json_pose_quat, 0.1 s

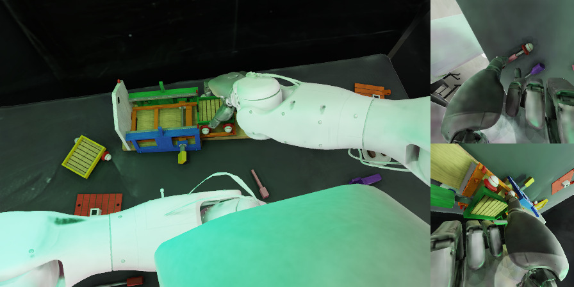R 562 -9 96, 3 20 -98, -99 13 0, 68, tips -55 -58 201, -57 -146 201, -25 -78 97, -5 -81 92, 14 -86 82. L 229 -47 48, -8 22 -97, 35 -91 -24, 30, tips -47 75 196, -47 114 196, -27 76 99, -5 78 94, 13 84 84. Camera 159 60 799, 41 -7 -91, -17 -98 0
{"right": {"position": [0.562, -0.009, 0.096], "rotation": [0.077, -0.656, 0.748, 0.066], "gripper": 0.068, "thumb": [-0.055, -0.058, 0.201], "index": [-0.057, -0.146, 0.201], "middle": [-0.025, -0.078, 0.097], "ring": [-0.005, -0.081, 0.092], "little": [0.014, -0.086, 0.082]}, "left": {"position": [0.229, -0.047, 0.048], "rotation": [0.118, -0.976, -0.181, 0.020], "gripper": 0.030, "thumb": [-0.047, 0.075, 0.196], "index": [-0.047, 0.114, 0.196], "middle": [-0.027, 0.076, 0.099], "ring": [-0.005, 0.078, 0.094], "little": [0.013, 0.084, 0.084]}}

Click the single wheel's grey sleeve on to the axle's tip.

{"right": {"position": [0.562, -0.010, 0.093], "rotation": [0.076, -0.654, 0.751, 0.057], "gripper": 0.055, "index": [-0.057, -0.145, 0.201]}, "left": {"gripper": 0.029, "index": [-0.047, 0.115, 0.196]}}
